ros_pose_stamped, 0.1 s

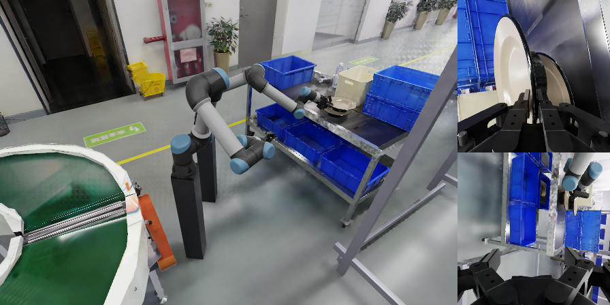R 512 -242 306, 59 66 -48, 31 36 88, 85. L 980 454 218, 83 29 -48, -45 -17 -88, 8. Camera 409 -1406 1165, -10 77 -62, 99 12 0
right_pose: {position: {x: 0.5122, y: -0.2424, z: 0.3057}, orientation: {x: 0.304, y: 0.804, z: 0.477, w: 0.185}}
right_gripper: {position: 0.0848}
left_pose: {position: {x: 0.9805, y: 0.4543, z: 0.2182}, orientation: {x: -0.704, y: 0.495, z: -0.298, w: 0.414}}
left_gripper: {position: 0.0079}

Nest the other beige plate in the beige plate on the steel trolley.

right_pose: {position: {x: 0.5123, y: -0.2425, z: 0.3057}, orientation: {x: 0.304, y: 0.804, z: 0.478, w: 0.184}}
right_gripper: {position: 0.0847}
left_pose: {position: {x: 0.9818, y: 0.5113, z: 0.2040}, orientation: {x: -0.724, y: 0.467, z: -0.278, w: 0.425}}
left_gripper: {position: 0.0000}
